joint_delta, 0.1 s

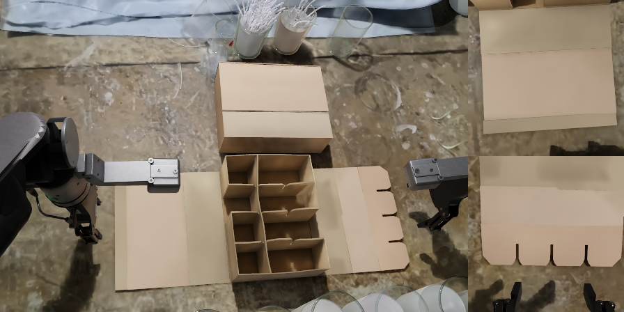R joints 58 69 -76 -89 8 18 68, 397 -331 75, 1 20 -98, 100 -5 0, 70. L joints -56 54 72 -89 3 27 -74, 422 246 68, -1 -15 -99, -100 5 0, 50. Camera 163 192 859, 40 -21 -89, -14 -97 17

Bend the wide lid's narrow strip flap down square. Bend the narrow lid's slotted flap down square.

R519507472507494493499500 L500500500500500500500499
